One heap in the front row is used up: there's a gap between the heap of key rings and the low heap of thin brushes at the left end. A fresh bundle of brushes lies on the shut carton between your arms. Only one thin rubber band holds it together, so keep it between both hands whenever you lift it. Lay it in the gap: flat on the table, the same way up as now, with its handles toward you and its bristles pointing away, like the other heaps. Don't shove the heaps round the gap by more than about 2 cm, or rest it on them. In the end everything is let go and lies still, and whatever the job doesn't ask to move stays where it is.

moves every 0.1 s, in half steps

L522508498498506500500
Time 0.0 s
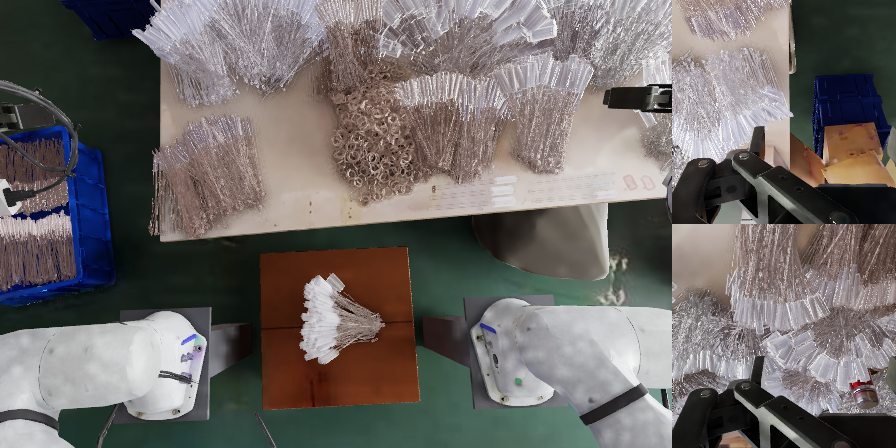C579 R608641324497588548400497499088e599598174 L389638318498587550400501496088e406599167

L544518499494512501500
L572528496490518500500
L592534495488522500500
L596534495488524500500
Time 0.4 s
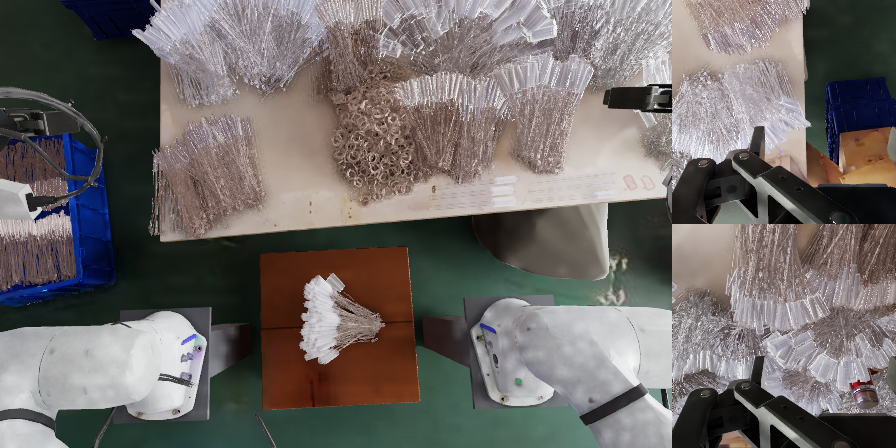C579 R608641324497588548400497499088e599598174 L397642317501588547400500504088e403599167

L596536493488524500500
L595538489486524500500
L597540486486524500500
L575530490488518500500
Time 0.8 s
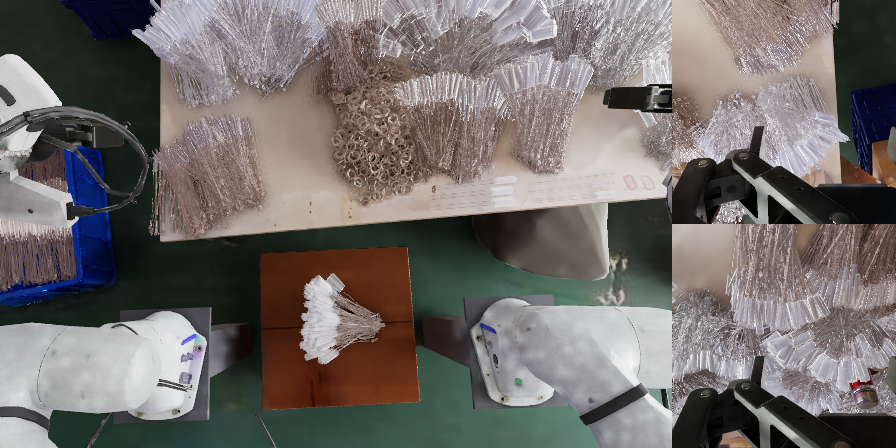C579 R608641324497588548400497499088e599598174 L411647316506591541401499515088e398597168

L575530488488518500500
L577532486488520500500
L588538482486522500500
L572530484488518502500
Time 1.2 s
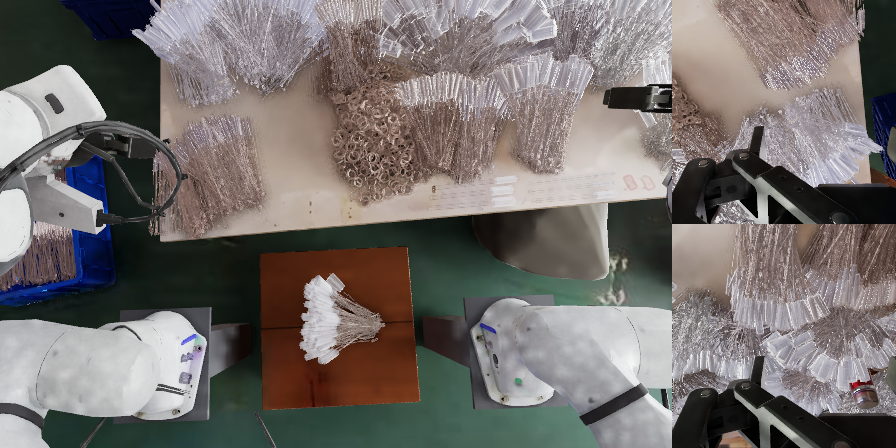C579 R608641324497588548400497499088e599598174 L421652313509593536403500524088e395595171

L574534482488520502500
L577536477488520502500
L587540474486522502500
L569532479488518502500
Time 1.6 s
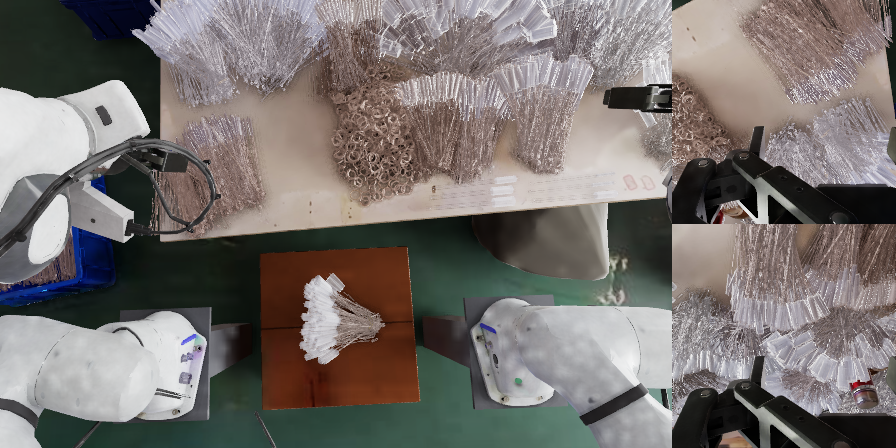C579 R608641324497588548400497499088e599598174 L431657310510595530406499534088e392593174

L571534476488518502500
L573538474488520502500
L582542469488522504500
L569534475490518504500
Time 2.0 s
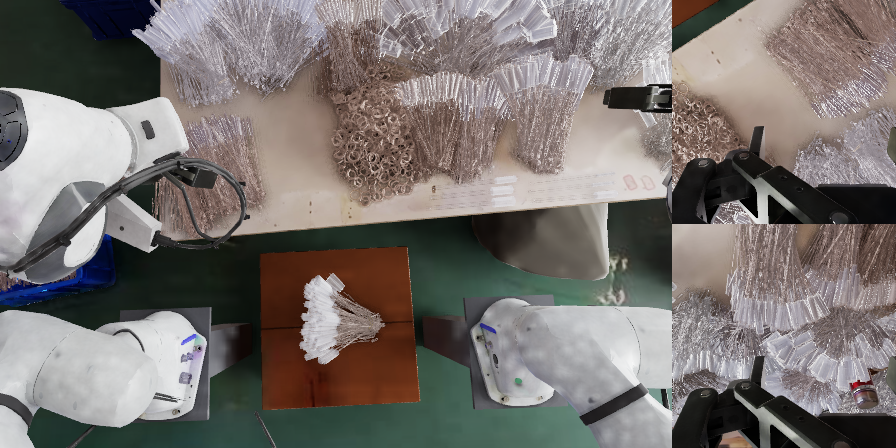C579 R608641324497588548400497499088e599598174 L441663306511596524410499543088e389590178

L569536473490520504500
L572538470490520502500
L581542465490522502500
L567534473492518501500
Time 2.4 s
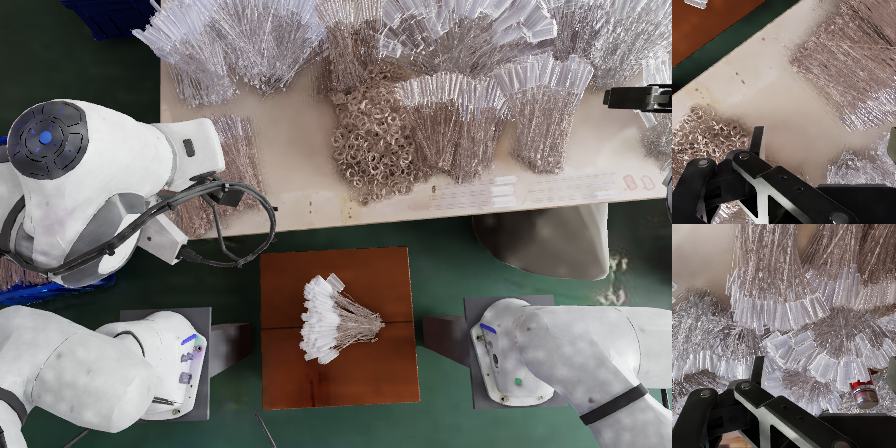C579 R608641324497588548400497499088e599598174 L450668301510598518414499551088e388587183

L566538471492520503500
L568542467492520503500
L577546461490522504500
L566538469492518503500
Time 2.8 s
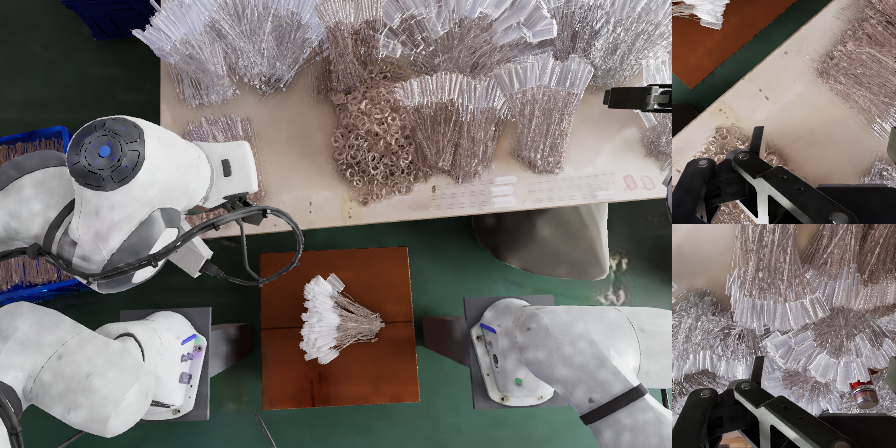C579 R608641324497588548400497499088e599598174 L458674295509599513419499559088e388583188

L565540465492520503500
L569540461492520503500
L576544453490522504500
L563534463492518503500
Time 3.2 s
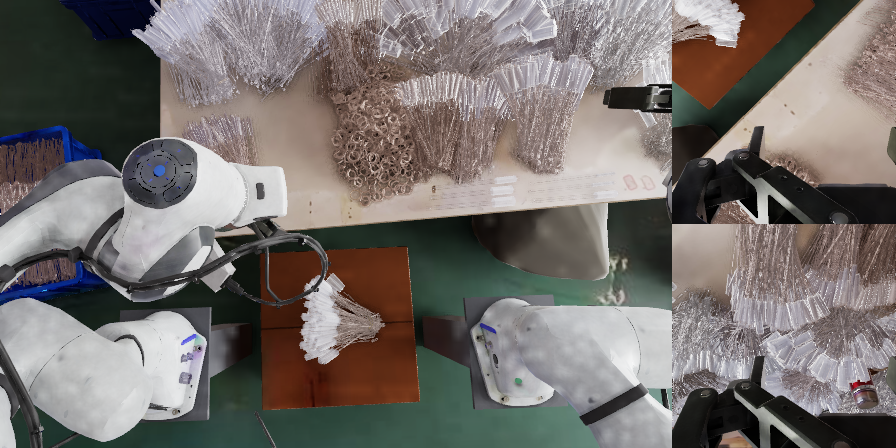C579 R608641324497588548400497499088e599598174 L466680289506599509426499567088e389580193

L565536463492520503500
L568538459490520504500
L577542451491522506500
L565534461490518504500
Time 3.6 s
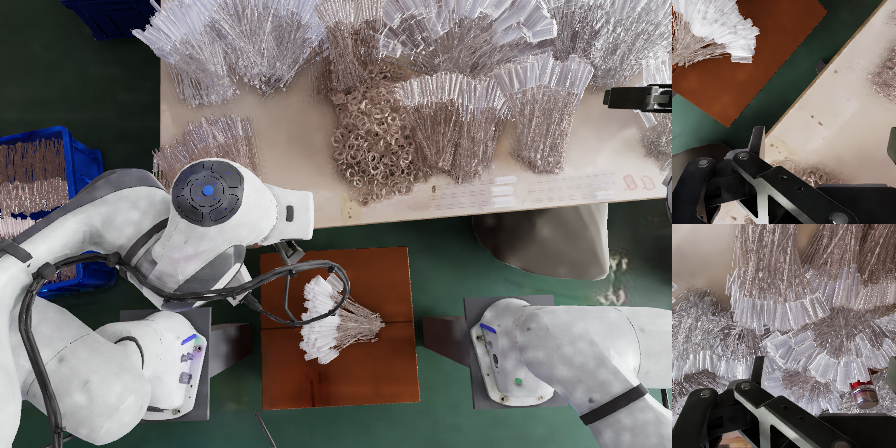C579 R608641324497588548400497499088e599598174 L473686282503600506433498574088e392577199

L566538459490518504500
L568540455490520504500
L575546447491522506500
L564538455492518503500
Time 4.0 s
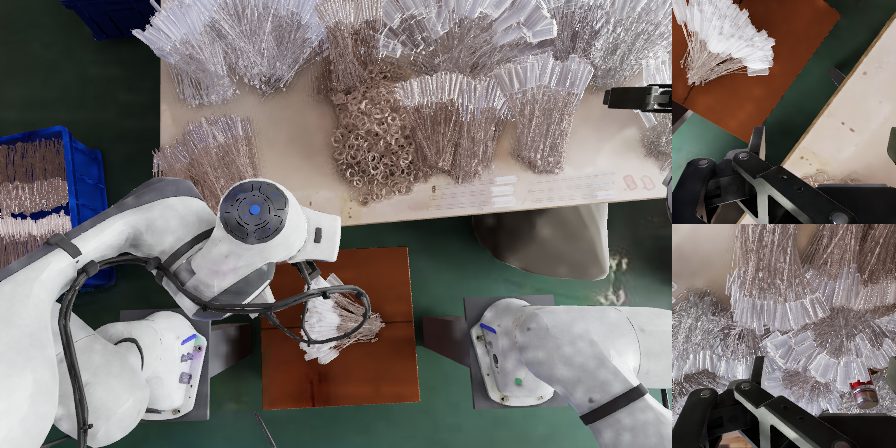C579 R608641324497588548400497499088e599598174 L480692276500600502441498580088e397574206

L565540453491518506500
L567542451491518506500
L572548444491520508500
L561540454493516505500
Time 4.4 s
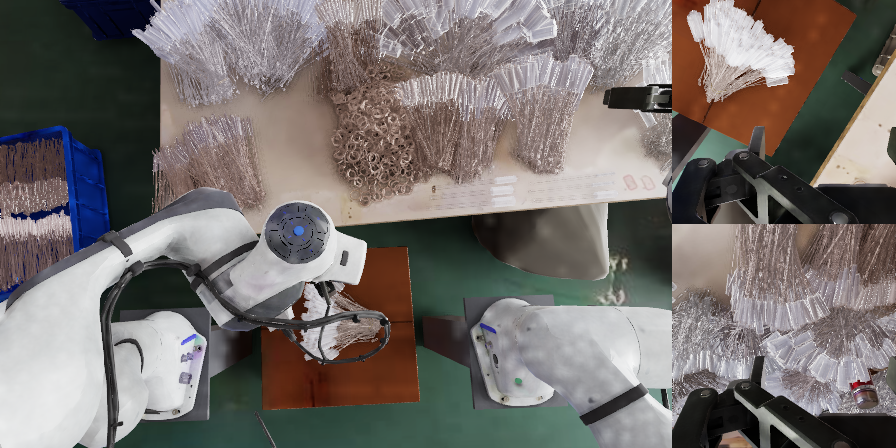C579 R608641324497588548400497499088e599598174 L488698268496600499449499586088e403572212

L561544454493516507500
L561546454493518507500
L567552449495520509500
L556542459497516507500
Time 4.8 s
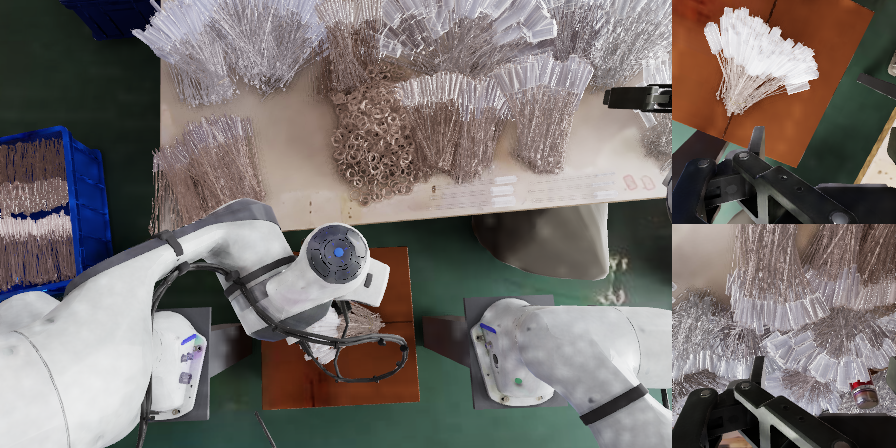C579 R608641324497588548400497499088e599598174 L494704261492600496457500590088e411571220

L558548456495516509500
L558552456495518509500
L563558451496522511500
L556548459497516507500
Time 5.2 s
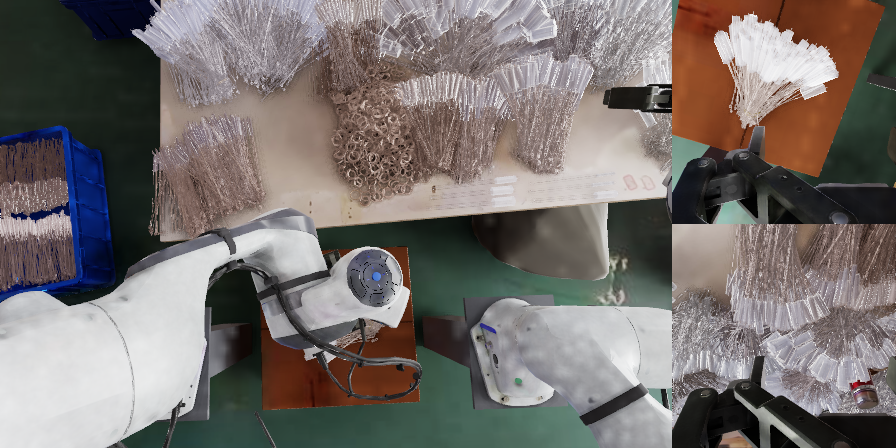C579 R608641324497588548400497499088e599598174 L500711254486599496466499594088e420572228

L558554456495516507500
L558560456495518509500
L561568452495520509500
L552556459495516507500
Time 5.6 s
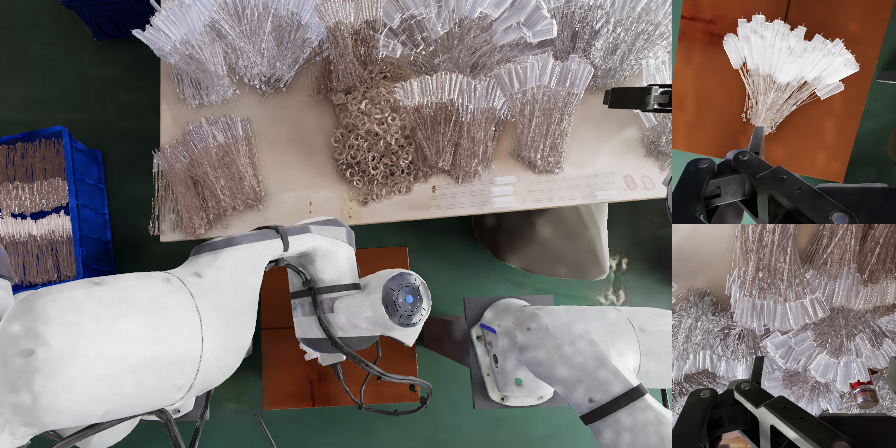C579 R608641324497588548400497499088e599598174 L506719248481598496476499597088e430575238

L552564457495516507500
L553570463497518509500
L555576463498520511500
L546564470497516509500
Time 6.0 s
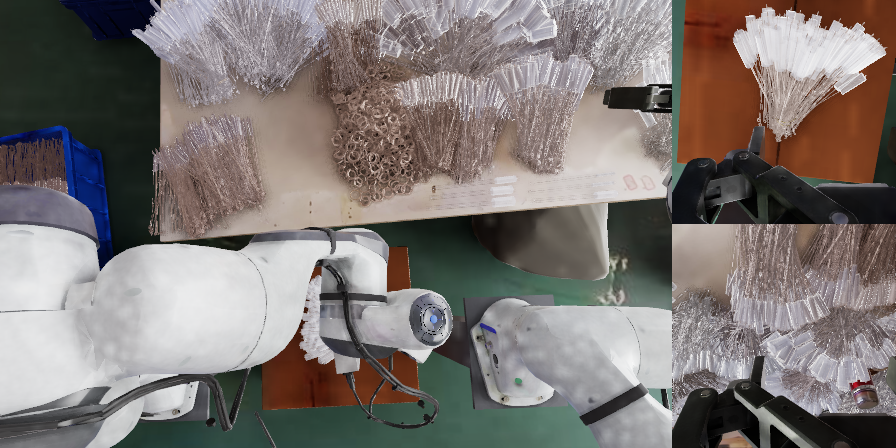C579 R608641324497588548400497499088e599598174 L512728242477597496485500599088e441581247

L541572475498516511500
L538578484500518512500
L538586486502520514500
L533568489502516512500
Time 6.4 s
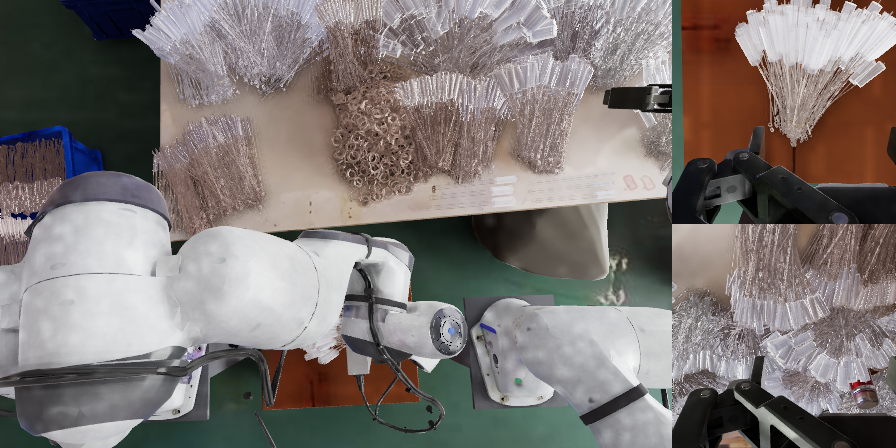C579 R608641324497588548400497499088e599598174 L516738238472596497495501600088e452590252

L531576491502516512500
L528582496504518512500
L528590499504522514500
L524574500504518512500
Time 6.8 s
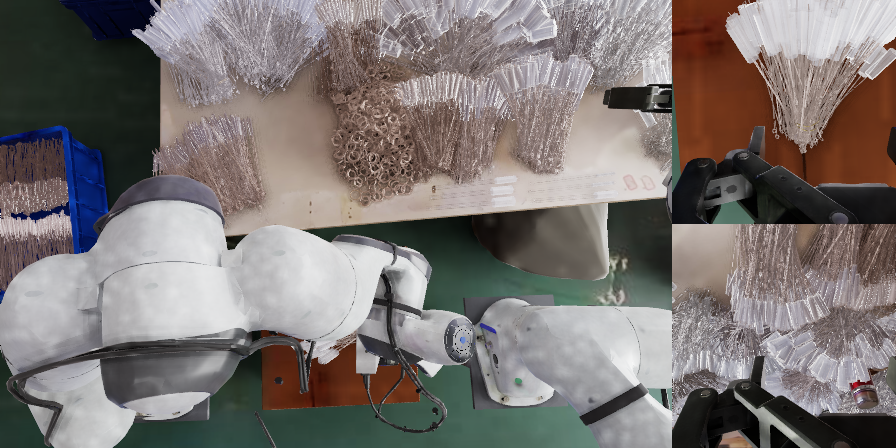C579 R608641324497588548400497499088e599598174 L519749237467594500503501600088e462599254

L522578500503514508500
L521580503503510506500
L517578507503508504500
L517574507503506504500
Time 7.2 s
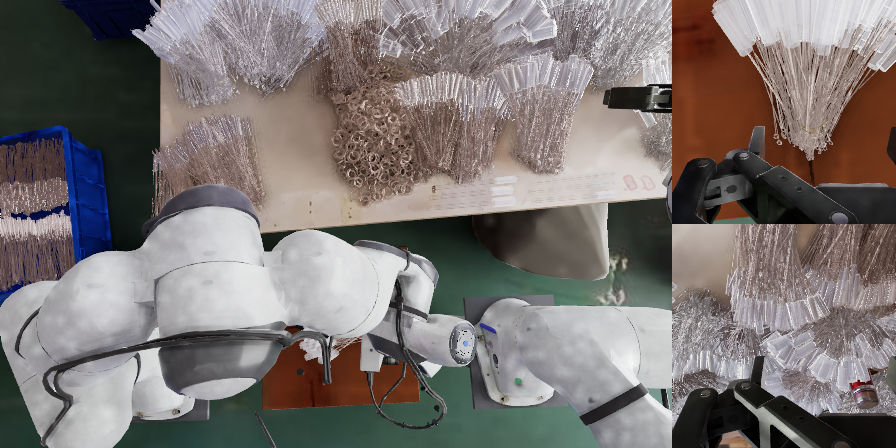C579 R608641324497588548400497499088e599598174 L520761236463593502507501600088e469609255

L517552505502506502500
L517544503
L515538504
L513534506504504497500
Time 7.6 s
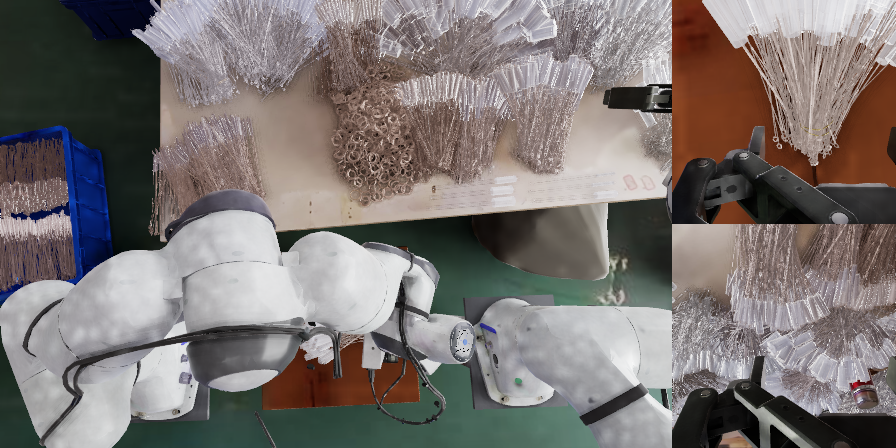C579 R608641324497588548400497499088e599598174 L521767236462592502508502600088e472614255

L513532506503504495500
L513530504
L513528504
L511528504
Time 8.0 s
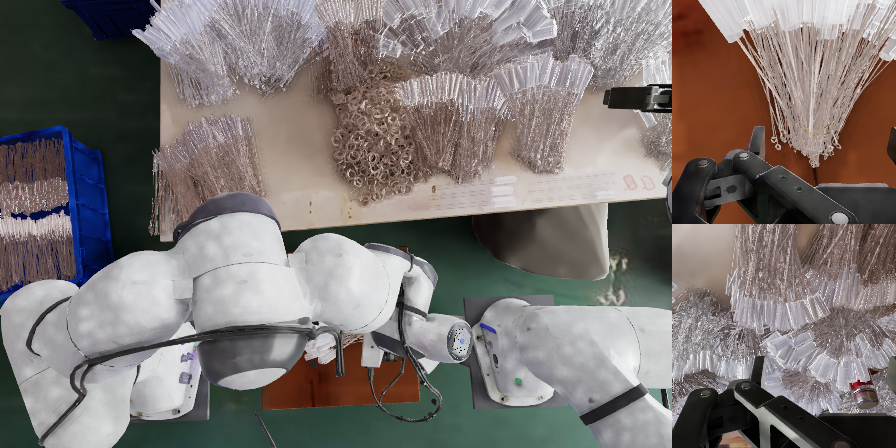C579 R608641324497588548400497499088e599598174 L521771236462593502509502600088e474617255

L511526504
L511524502
L512518502
L512514502
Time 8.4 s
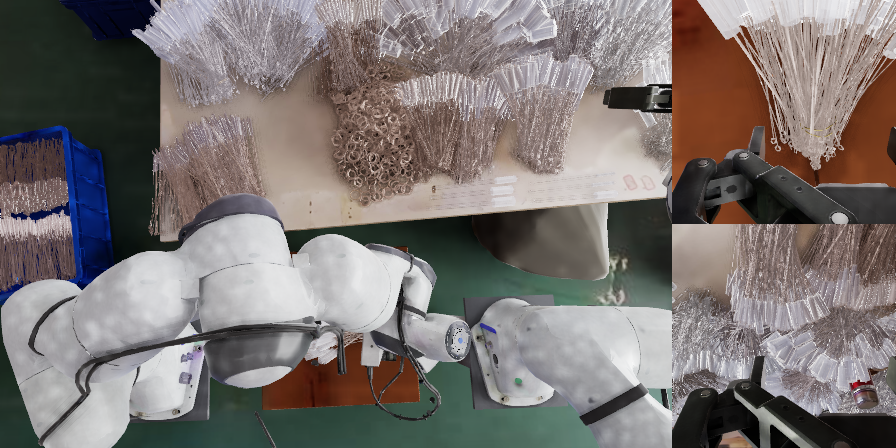C579 R608641324497588548400497499088e599598174 L521773236462593502509502600088e474619255

L513510504
L511508504
L511506504
L509506503
L509506503
L509506503
L509506503
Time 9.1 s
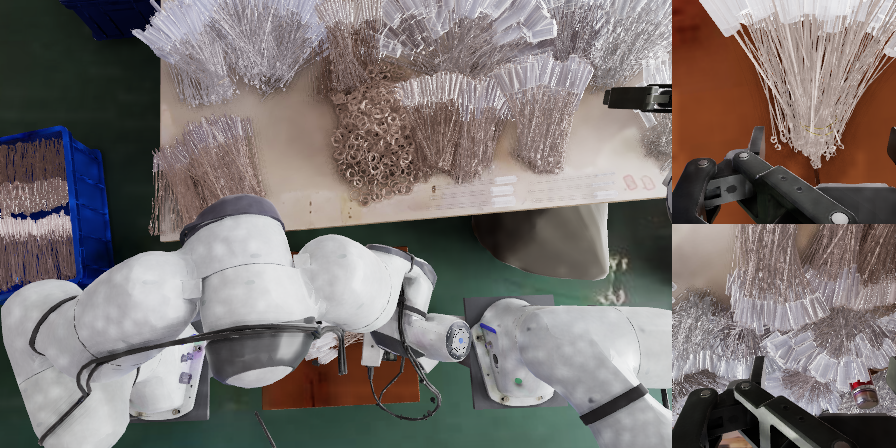C579 R608641324497588548400497499088e599598174 L521773236463593502509502600088e475619255

L509506505
L507506503
L506504501
L504504501
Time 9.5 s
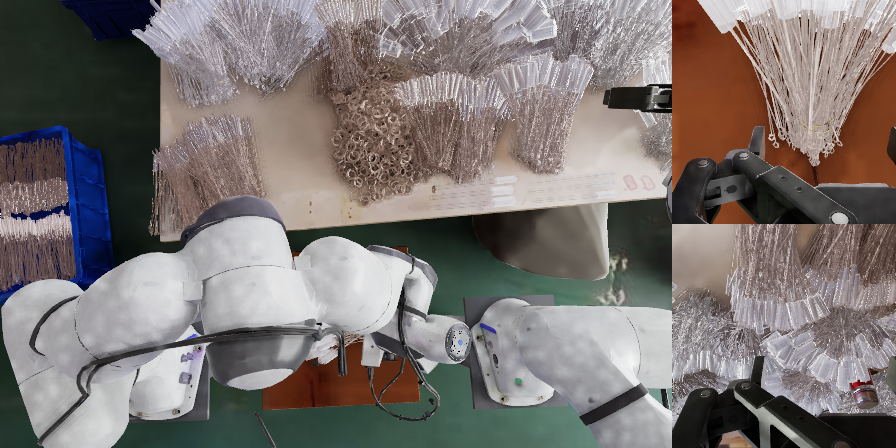C579 R608641324497588548400497499088e599598174 L522774237464593503510501600088e475619255

L504504501
L504504501
L504504501
L504504501
L502504502
L502502502
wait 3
L502522500
L502544500500498500500
L500572498
L497592496
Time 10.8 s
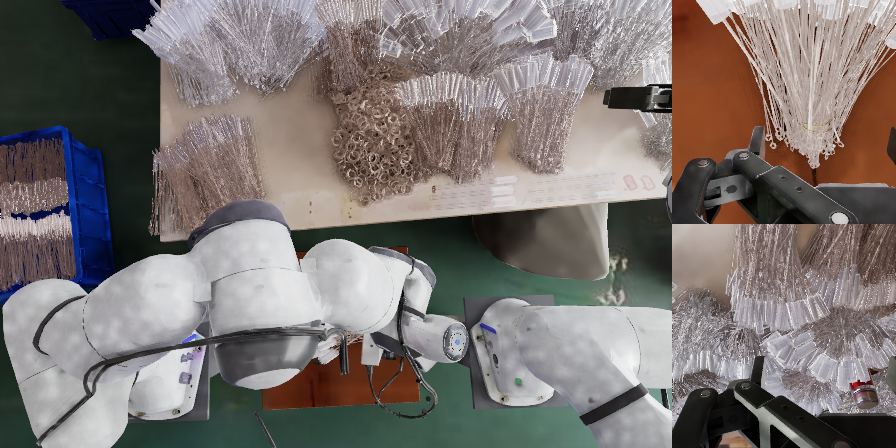C579 R608641324497588548400497499088e599598174 L522779237464593504510500600088e477623255

L499574496
L497572496
L500562500
L500554502
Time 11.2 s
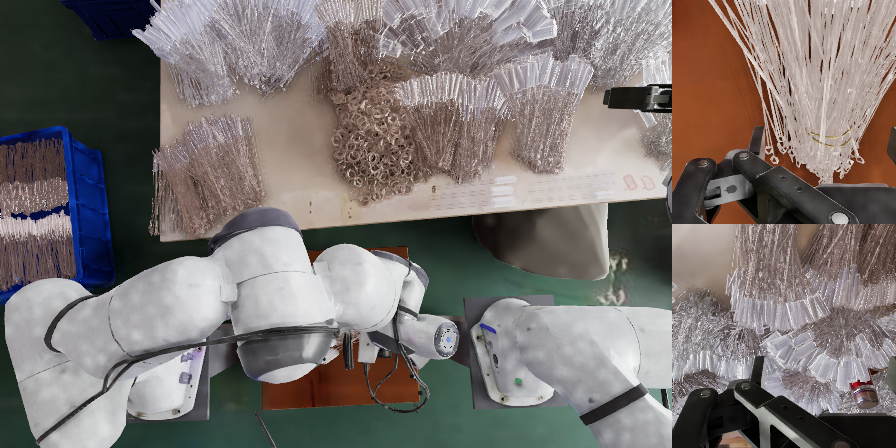C579 R608641324497588548400497499088e599598174 L521790236463593503509501600088e480632254

L500538502
L494530501
L490524502
L488520502
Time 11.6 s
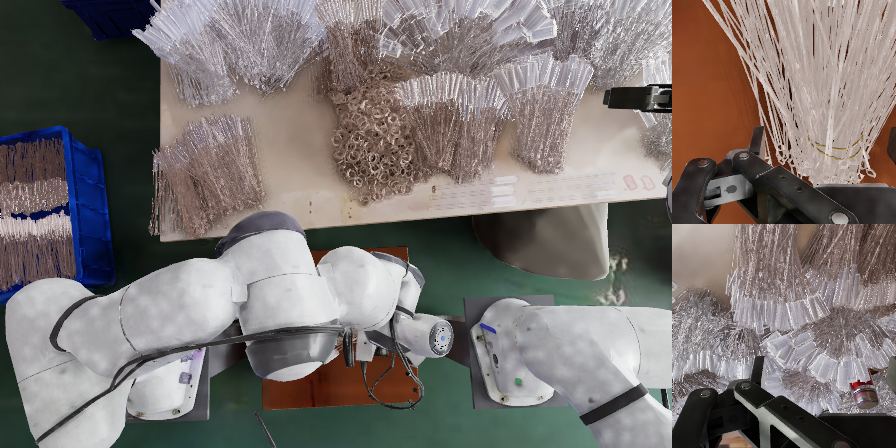C579 R608641324497588548400497499088e599598174 L519796237463593503509501600088e481636254

L488516502
L490512502
L490508502
L486506502
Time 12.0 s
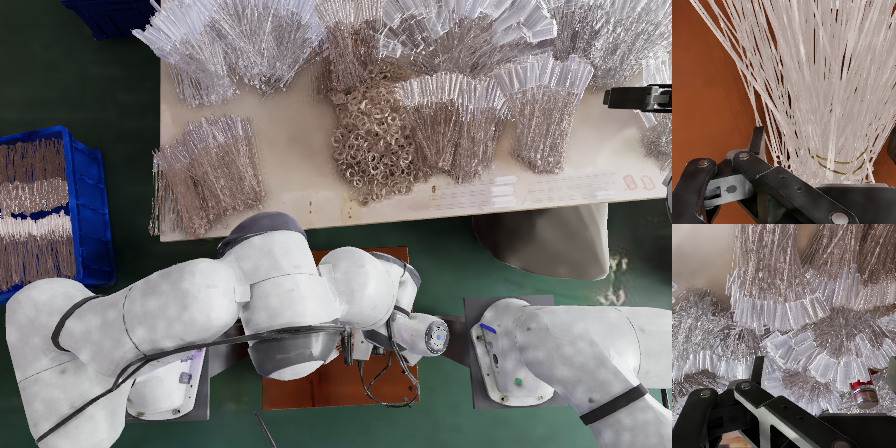C579 R608641324497588548400497499088e599598174 L518798237464593503509500600088e481637254

L484506501
L482504501
L484502501
L484500501
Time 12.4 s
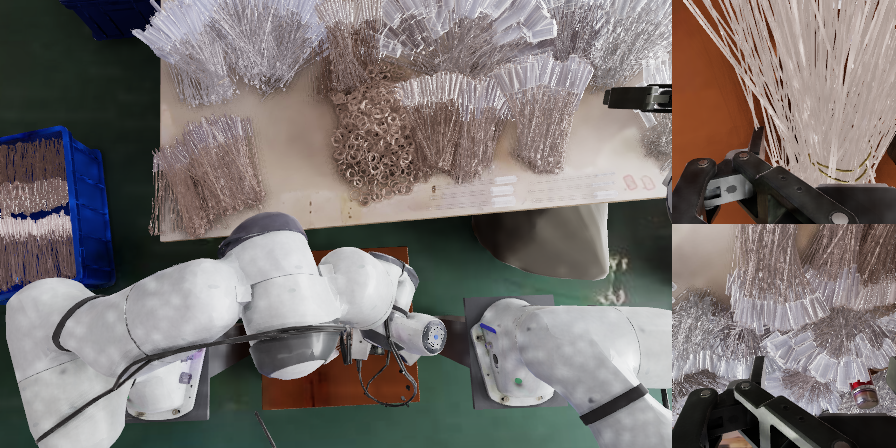C579 R608641324497588548400497499088e599598174 L517799237464593503509500600088e481638254

L486498500
L486496500
L488496500
L488496500
L488496500
L488496500
L488496500
L488496500
L488494500
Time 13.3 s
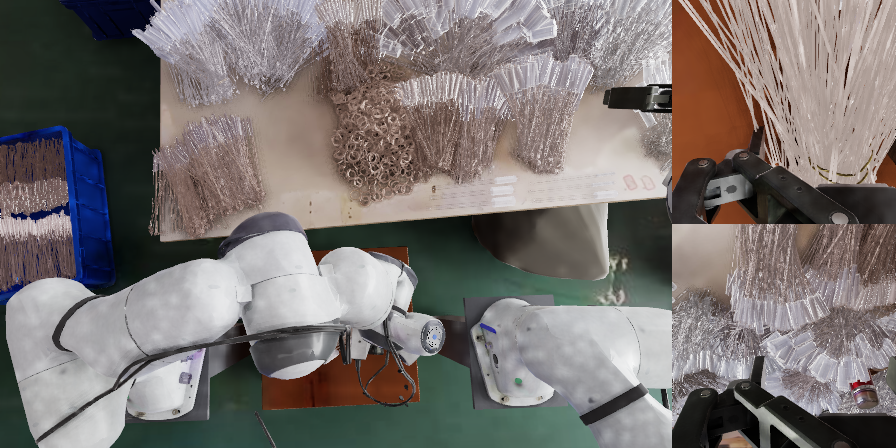C579 R608641324497588548400497499088e599598174 L517799237464593503509500600088e481638254

L490494500
L490492500
L492492499
L492492501
L492492501
L492492501
L494492501
L494492501
L494492501
L494492501
L494492501
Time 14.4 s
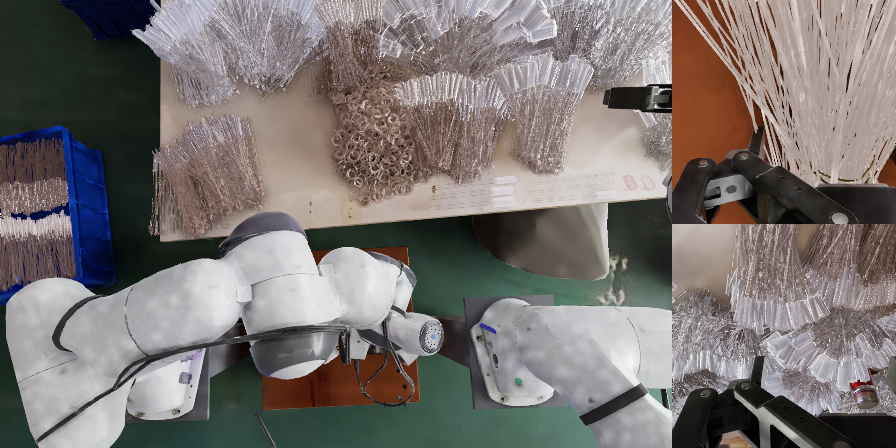C579 R608641324497588548400497499088e599598174 L516800237464593503509501600088e481638254

L496496501500498502460
L498500500500498502460
R479506505496500499500 L498500498500500502460
R457512511492500499500 L497504494500504502460
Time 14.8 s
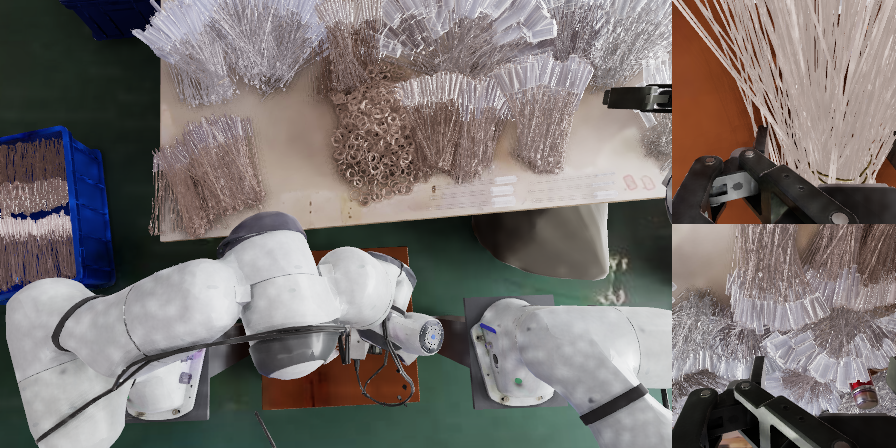C579 R608641324497588548400497499088e599597174 L516799237464593503509500600083e481638254

R430520517486500498500 L496502490500508502460
R410526523480500501500 L496502486500512502460
R407526525478500502500 L495502485500514502490
R405526524478500504500 L495500481501520504490
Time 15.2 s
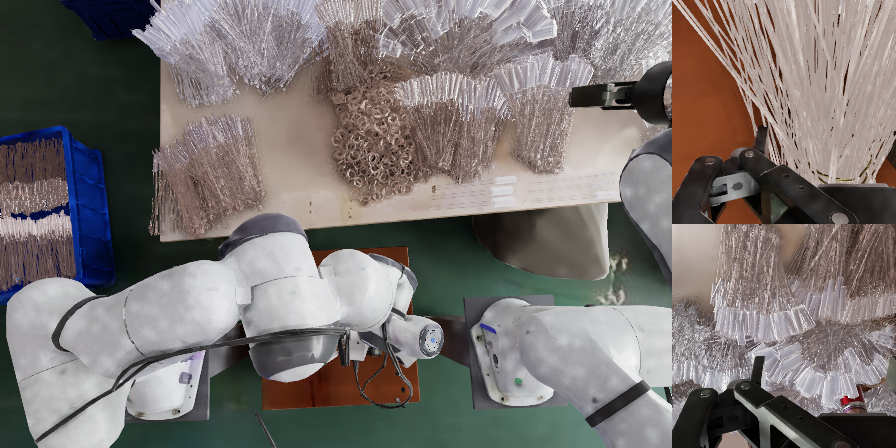C579 R597645326499591542400500498088e599593179 L516799236464593505512500599083e481637253

R404524522476502504500 L494500477501522504490
R400526518476502504500 L492498475501526504490
R425516514480502503500 L491498481499522506490
R423518512480502503460 L489496482499524506490
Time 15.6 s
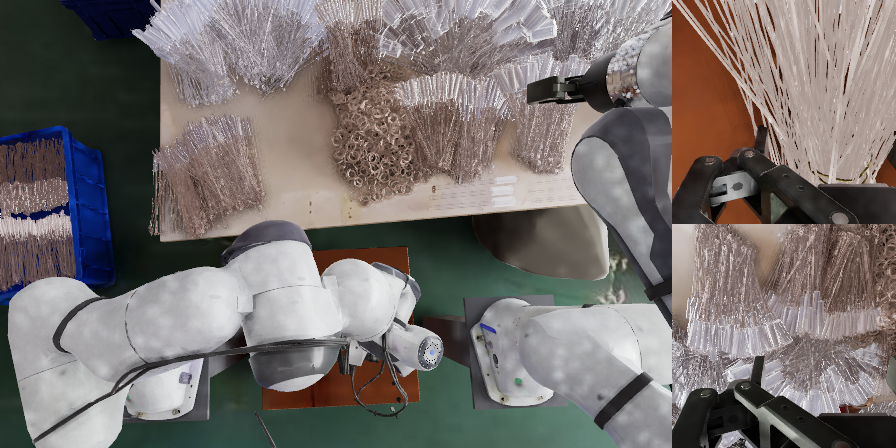C579 R585650328499594533400500497088e599586187 L516799233465593508521499598083e482637251

R420520509480502503460 L487494480501526508490
R408526505478502504460 L484492478501530508490
R424518504482502503471 L483492482501526508490
R421522503480502503485 L481492481502530510490
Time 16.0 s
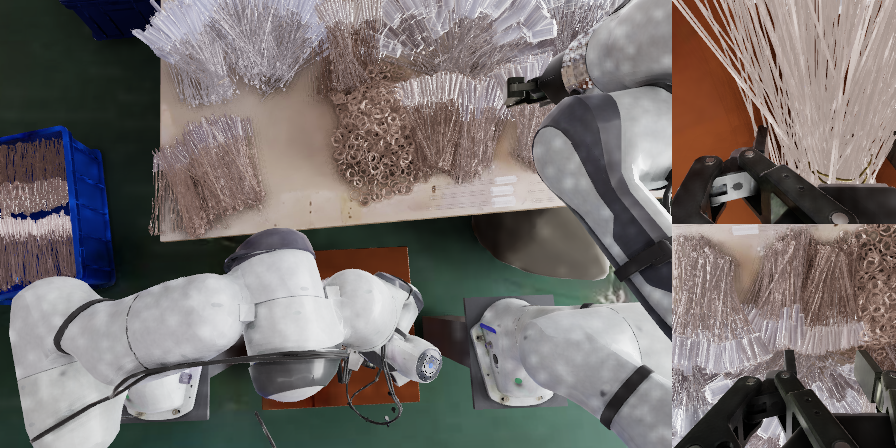C579 R574654329500597526400500497046e598581194 L516799230466593512531500595083e483637248

R419524501480502503500 L479492481504534512490
R409530499478502502500 L476490478504538514490
R425522498482502503500 L479490485504530512490
R420526497480502503500 L477490485506532511490
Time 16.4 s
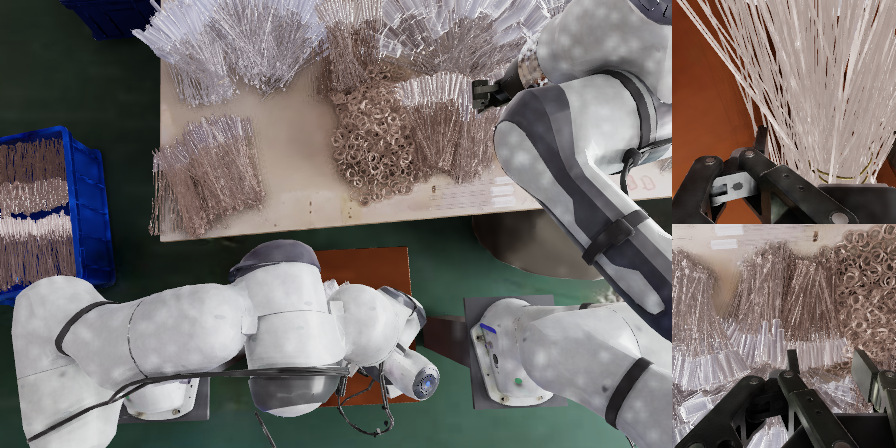C579 R564658329500598519400501496044e597577202 L514799227465592517544500590083e484637244

R418528493478504504500 L477490485506534511490
R409534488476504502500 L475488486506538511490
R426524492482504501500 L478488491506530511490
R423528490482502501500 L478488491506532511490
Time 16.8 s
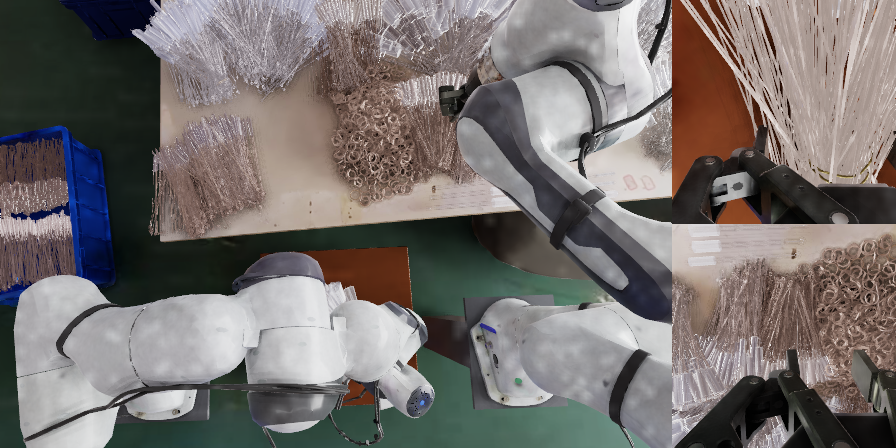C579 R554663327501599511400502496044e595574210 L512799223466591524557500582083e484637239

R421530486480502503500 L477486494508534511490
R412536482478502504500 L476486492508538511490
R429526485482504503500 L481486497508530511490
R426528484480504501500 L479486497510532511490
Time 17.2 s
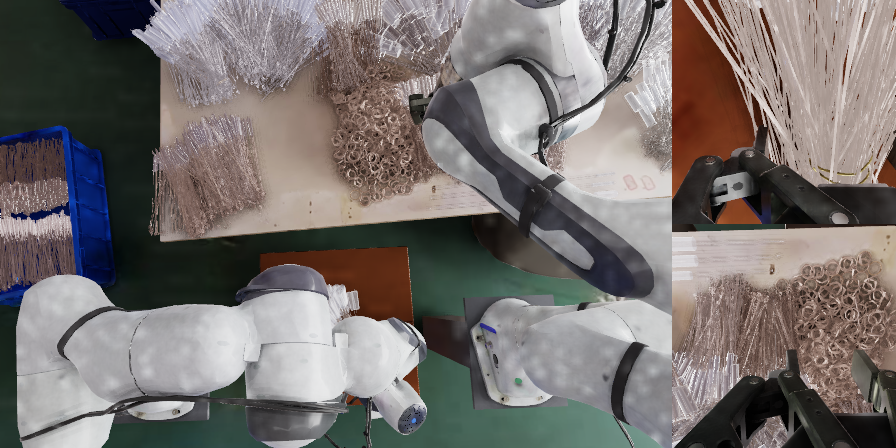C579 R544669325501600504400501495044e593572217 L509799220468590530567500574083e485636235

R422532478480504501500 L480486499510534511490
R413536474478504502500 L477484498510538511490
R428528479482504503500 L482484501509530509490
R427530475482504503500 L482484503512532510490
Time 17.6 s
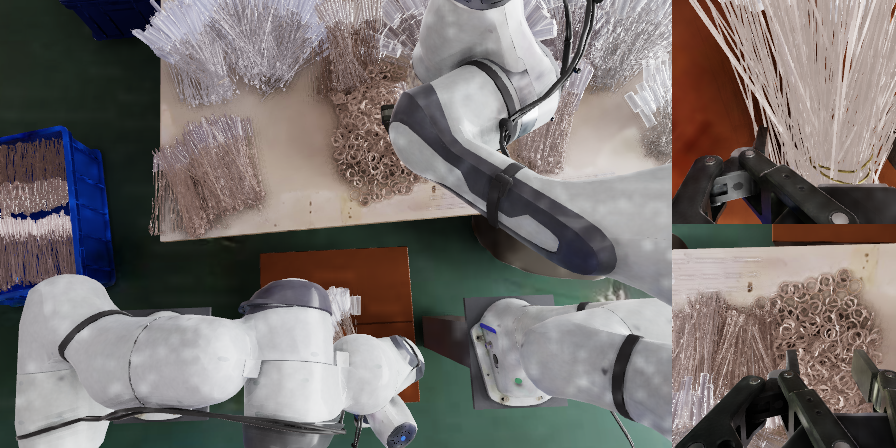C579 R534674322502600497400502494044e591571225 L505799218470588537577500564082e485636230

R426534471480504503500 L482484503512534510490
R418538467478504502500 L480484501514538510490
R433528472482504501500 L486484504511530508490
R430532469482504501500 L484484503511532508490
